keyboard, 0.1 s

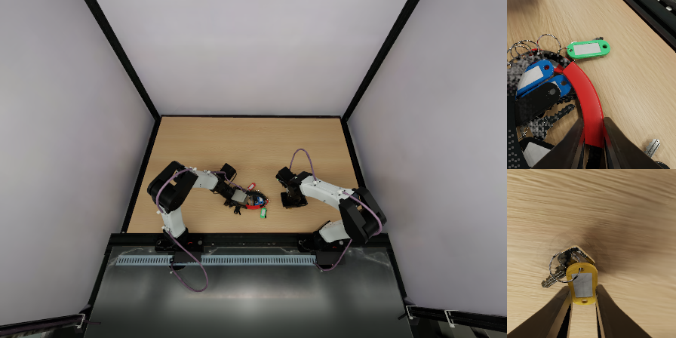R 175 917 335, 1 100 1, 99 -1 13, 21. L -33 936 340, 70 63 -32, -42 0 -91, 17. Camera 950, 0 87 50, 100 0 0

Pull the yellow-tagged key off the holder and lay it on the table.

R> d3 r1 x21 L> x17
